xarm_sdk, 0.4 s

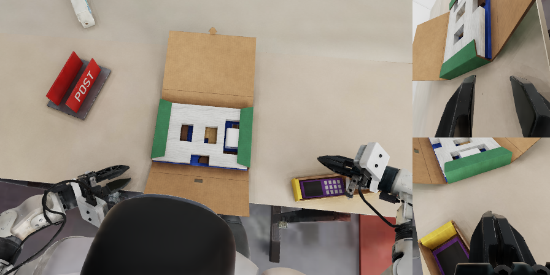R 261 -239 82, 27 82 -50, 95 -32 -1, 0. L 156 176 41, 59 -70 -39, -60 -6 -80, 31. Camera 83 -21 684, 29 6 -96, 19 -98 0
right.set_servo_cartesian([260.9, -238.5, 81.7, -179.2, -59.9, 70.8])
right.set_gripper_position(0)
left.set_servo_cartesian([155.7, 175.7, 41.1, -116.3, -27.1, -127.1])
left.set_gripper_position(331)

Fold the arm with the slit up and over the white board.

right.set_servo_cartesian([261.0, -238.7, 81.8, -179.1, -59.9, 70.8])
left.set_servo_cartesian([137.8, 165.3, 40.3, -108.7, -25.1, -136.2])
left.set_gripper_position(332)
